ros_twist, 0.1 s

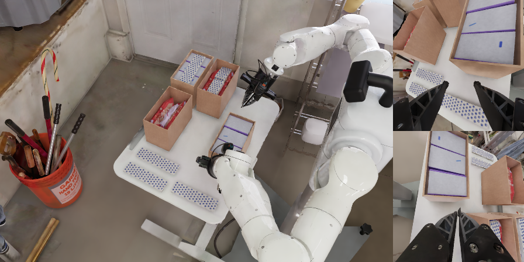R 366 -106 168, 32 38 -87, 94 1 35, 0. L 369 173 131, 41 -37 -83, -91 -25 -34, 55. Camera 144 737 1211, 26 -51 -82, -89 -45 0

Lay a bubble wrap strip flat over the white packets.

right_twist: {linear: {x: -0.080, y: -0.020, z: 0.041}, angular: {x: 0.26, y: 0.02, z: 0.12}}
right_gripper: {position: 0.000}
left_twist: {linear: {x: -0.017, y: 0.095, z: -0.013}, angular: {x: -0.31, y: 0.13, z: 0.96}}
left_gripper: {position: 0.066}
